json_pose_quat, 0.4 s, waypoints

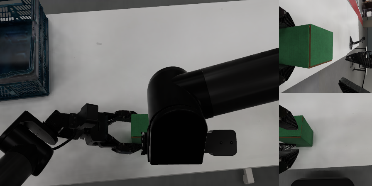R 331 -56 159, 28 -3 -96, -95 10 -28, 42. L 385 -11 44, -8 -92 -39, -100 9 0, 65. Camera 146 19 905, 39 -4 -92, -11 -99 0
{"right": {"position": [0.331, -0.056, 0.159], "rotation": [0.096, -0.664, 0.734, -0.106], "gripper": 0.042}, "left": {"position": [0.385, -0.011, 0.044], "rotation": [0.408, 0.562, -0.615, 0.373], "gripper": 0.065}}

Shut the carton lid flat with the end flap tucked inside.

{"right": {"position": [0.327, -0.117, 0.176], "rotation": [0.096, -0.663, 0.735, -0.107]}, "left": {"rotation": [0.409, 0.562, -0.615, 0.373], "gripper": 0.050}}
